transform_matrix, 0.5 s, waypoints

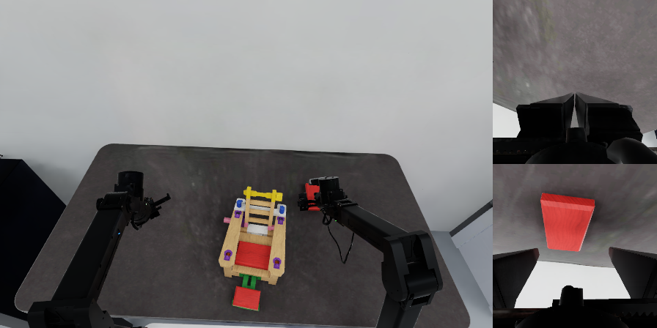R 498 -213 70, 67 3 -74, -11 99 -6, 83. L 350 348 159, 42 6 -90, -50 85 -17, 0. Camera -55 41 886, 66 1 -75, 4 -100 2
right matrix: -0.737 -0.111 0.667 0.498 -0.123 0.992 0.029 -0.213 -0.665 -0.060 -0.745 0.070; gripper: 0.083
left matrix: -0.760 -0.495 0.421 0.350 -0.519 0.852 0.065 0.348 -0.391 -0.169 -0.905 0.159; gripper: 0.000

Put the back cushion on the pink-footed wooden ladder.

right matrix: -0.793 -0.027 0.609 0.513 -0.028 1.000 0.007 -0.221 -0.609 -0.012 -0.793 0.049; gripper: 0.084
left matrix: -0.762 -0.484 0.430 0.350 -0.512 0.857 0.058 0.347 -0.397 -0.176 -0.901 0.160
